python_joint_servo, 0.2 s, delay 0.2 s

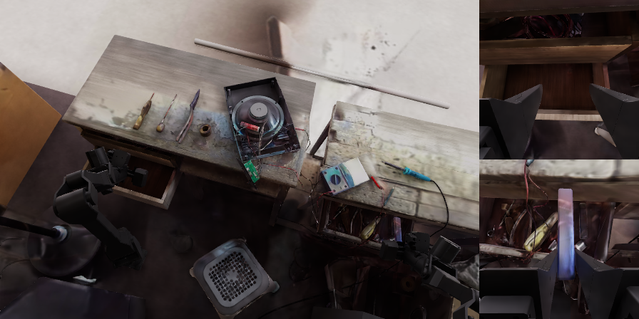R joints -15 99 28 11 -21 -18, 318 -421 -33, 54 22 -81, 20 -97 -13, 17. L joints 40 103 33 10 17 34, 291 575 -37, 56 7 -83, 4 -100 -6, 61. Camera -11 41 1062, 39 12 -91, 31 -95 0
right.servo_j([-0.255, 1.736, 0.497, 0.186, -0.358, -0.320])
right.gripper.move(0.017)
left.servo_j([0.694, 1.804, 0.576, 0.180, 0.305, 0.594])
left.gripper.move(0.061)

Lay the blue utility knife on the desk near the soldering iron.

right.servo_j([-0.266, 1.647, 0.518, 0.086, -0.367, -0.323])
right.gripper.move(0.000)
